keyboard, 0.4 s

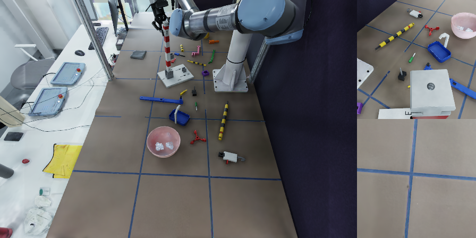R -69 817 1968, -3 100 -4, -4 4 100, 87. L -98 637 1157, 28 79 -55, -89 0 -46, 29. Camera 1016, -1 82 58, 100 2 0

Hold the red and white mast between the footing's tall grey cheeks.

L> a1 f4 x29
